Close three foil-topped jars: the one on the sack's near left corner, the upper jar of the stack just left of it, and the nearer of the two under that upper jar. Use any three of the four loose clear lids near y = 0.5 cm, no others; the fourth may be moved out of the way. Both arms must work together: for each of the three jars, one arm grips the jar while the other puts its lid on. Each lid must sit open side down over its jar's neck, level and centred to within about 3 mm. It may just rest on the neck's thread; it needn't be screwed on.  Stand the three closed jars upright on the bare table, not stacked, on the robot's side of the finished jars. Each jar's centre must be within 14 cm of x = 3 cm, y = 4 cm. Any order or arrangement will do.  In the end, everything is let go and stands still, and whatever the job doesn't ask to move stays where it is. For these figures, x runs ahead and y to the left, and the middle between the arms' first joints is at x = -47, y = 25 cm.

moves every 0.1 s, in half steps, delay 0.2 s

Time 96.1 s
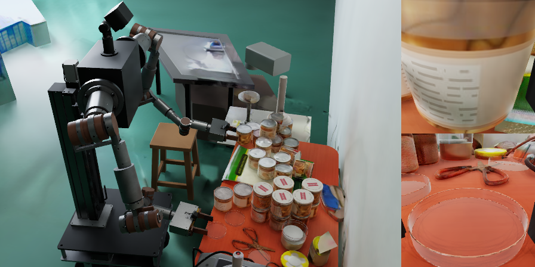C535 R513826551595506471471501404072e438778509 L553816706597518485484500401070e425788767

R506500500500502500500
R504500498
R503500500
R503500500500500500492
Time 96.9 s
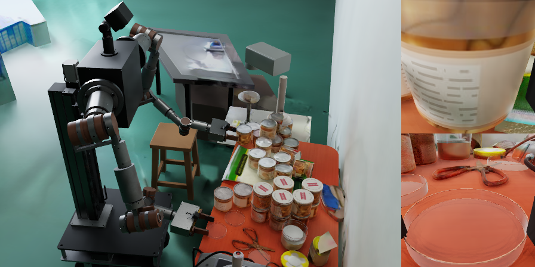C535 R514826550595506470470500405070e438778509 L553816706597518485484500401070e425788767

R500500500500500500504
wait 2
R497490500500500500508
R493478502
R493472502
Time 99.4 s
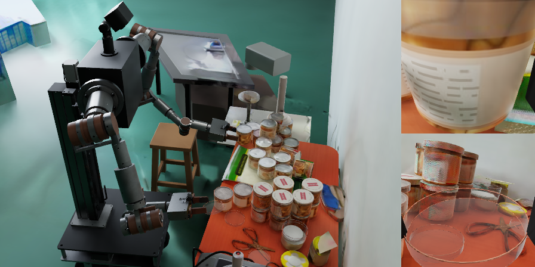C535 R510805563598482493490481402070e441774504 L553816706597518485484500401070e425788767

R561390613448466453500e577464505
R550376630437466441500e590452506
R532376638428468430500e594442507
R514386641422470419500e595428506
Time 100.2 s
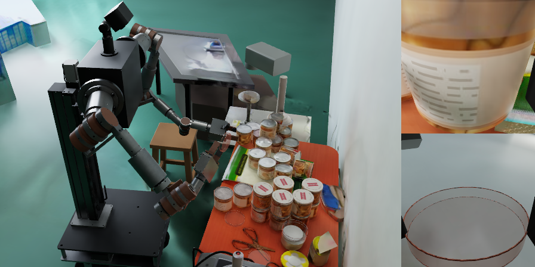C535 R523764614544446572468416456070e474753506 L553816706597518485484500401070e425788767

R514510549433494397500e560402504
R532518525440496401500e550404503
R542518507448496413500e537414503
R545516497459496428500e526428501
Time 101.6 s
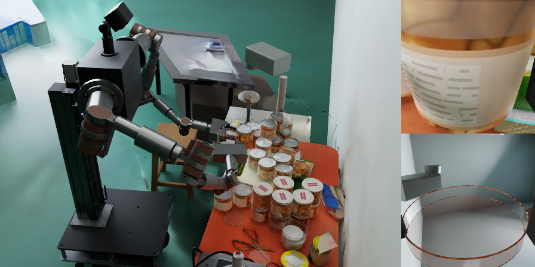C535 R532768628497506600400499497070e494719507 L553815706597518484484500401070e426788768

L469436386498546499490e552494550
L453438386498548499490e556490551
L446450406500542500490e546490542
L459466441500528500490e531492529
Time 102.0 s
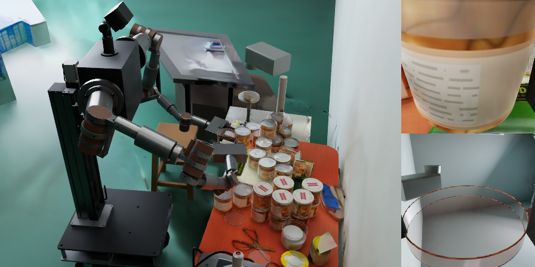C535 R532768628497506600400499497070e494719507 L548805686589518459458500409070e432787775

L483490477500510500490e512496510
L497500497
hold
hold
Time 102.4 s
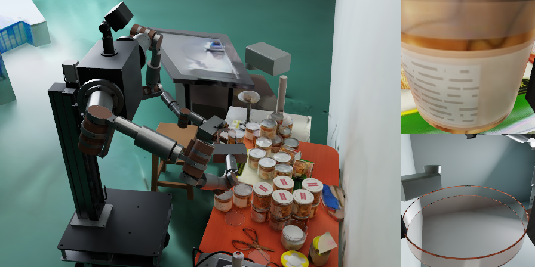C535 R532768628497506600400499497070e494719507 L541799675581518443443500418070e439786780

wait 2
L499496492500504500490e510500501
L499484467499512502490e531498503
L493470441499522502490e556494503
L486456422497530500490e575490504
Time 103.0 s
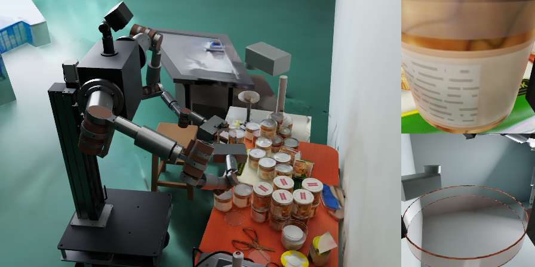C535 R532768628497506600400499497070e494719507 L542799674580518442441500419070e441786780

L476454414497534500490e588484505
L469450416500538497490e594478504
L463456426503538497490e585474505
L463462439501534498490e578472504
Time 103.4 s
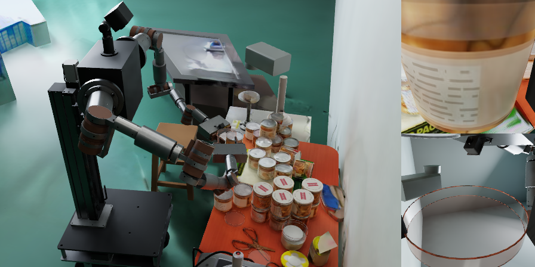C535 R532768628497506600400499497070e494719507 L538790657564518425424498435070e456783781

L470474458500524500490e558476503
L483484477501514498490e534484503
L492494491501506498490e514494502
hold
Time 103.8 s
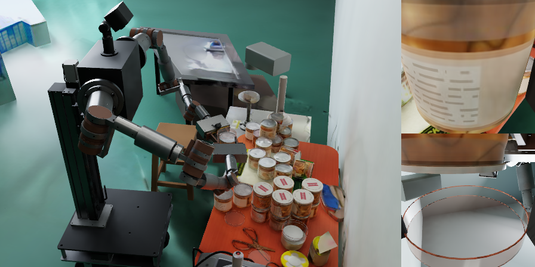C535 R532768628497506600400499497070e494719507 L531784645547518413412499453070e470778782

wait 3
R500504503
R502508504502500501500
R502508504
R502508504
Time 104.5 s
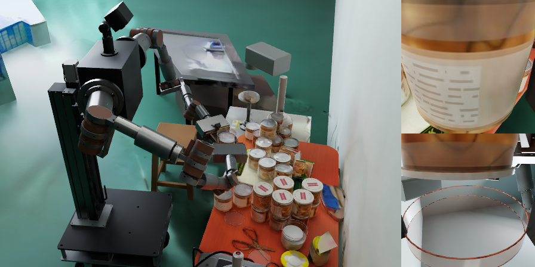C535 R532768628498506600400499498070e494719507 L530783645545518413411500454070e472778782

R500508506502500501500
R500506503
R500506503e506492511
R500504503e506492511
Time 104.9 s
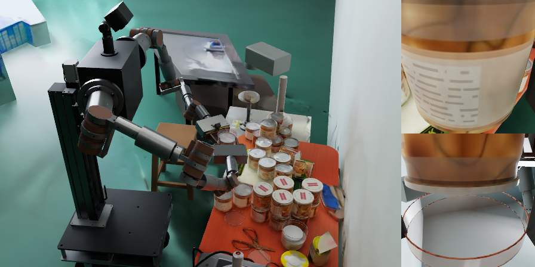C535 R533770629497505600400499497070e495720509 L530783645545518413411500454070e472778782

R500504503
R502504501
R502504501502500501500
R500504503
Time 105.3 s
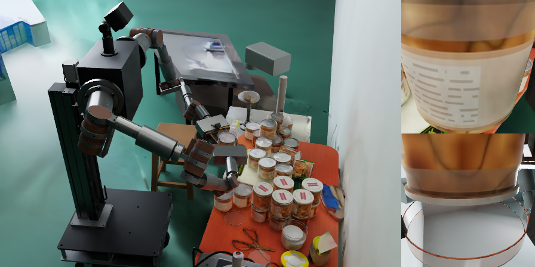C535 R533771629498505600400498498070e495720510 L530783645545518413411500454070e472778782

R502504504
R503504503
R502504501
R500504503
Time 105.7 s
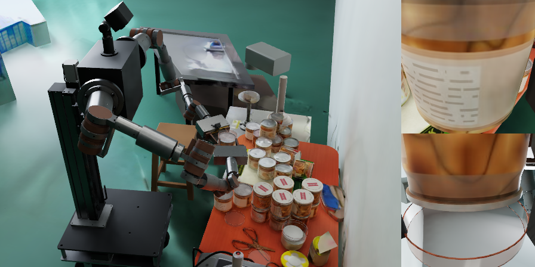C535 R533772629497505600400498497070e495721511 L530783645545518413411500454070e472778782

R500504503502500501500
R500504503
R502504501
hold
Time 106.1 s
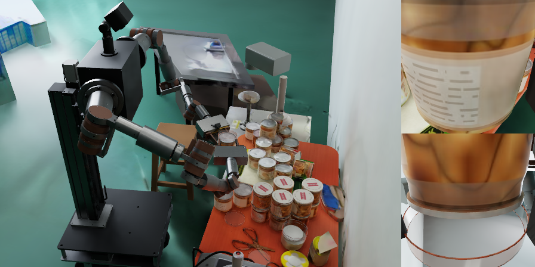C535 R533773630497504600400498497070e495722512 L530783645545518413411500454070e472778782

hold
hold
hold
R499502502
R497502503
R497502503
R497502503
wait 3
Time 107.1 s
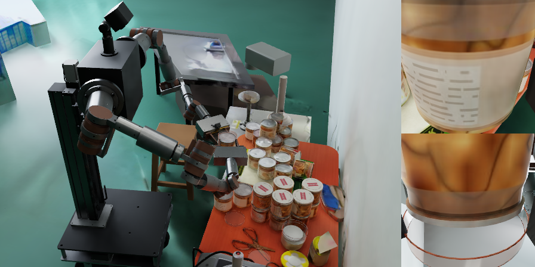C535 R533773630497504600400497497070e495723512 L530783645545518413411500454070e472778782

hold
R500502503
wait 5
R501502498
hold
hold
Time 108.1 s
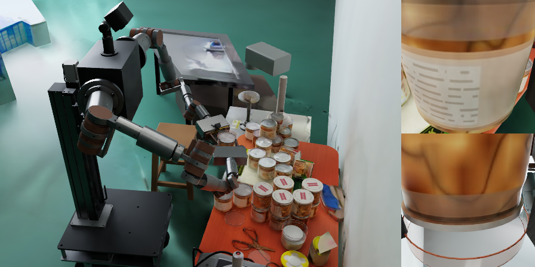C535 R533773631497504600400497497070e495723513 L530783645545518413411500454070e472778782

hold
hold
hold
R500500500500500500514
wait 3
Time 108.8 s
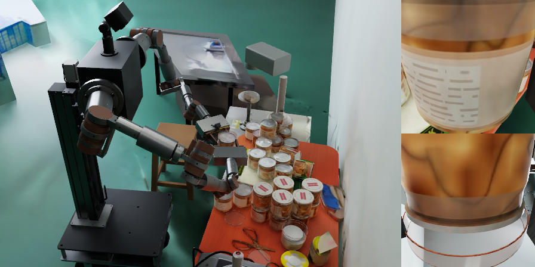C535 R533774631497504600400497497071e495723513 L530783645545518413411500454070e472778782

hold
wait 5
R503514463498500499500e493500481
R504536390495500496500e482496445
R503542374493502496500e478492436
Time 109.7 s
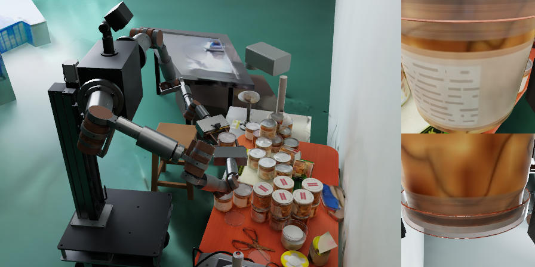C535 R533774630497503600400498497071e495723512 L530783645545518413411500454070e472778782

R502522436e487494465
R503504484
hold
hold
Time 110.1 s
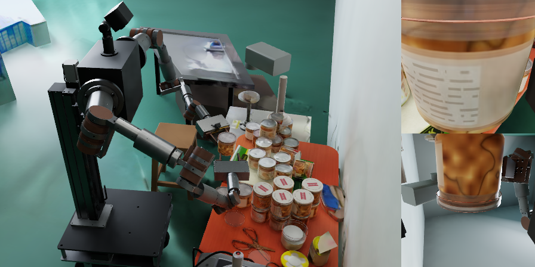C535 R534780612499507600400500499071e492722503 L530783645545518413411500454070e472778782

hold
R495504485e496498489
R481512439500506500500e482490456
R463518387500514500500e463478418
R449520348500520500500e444468394
R436518329502526501500e428460388
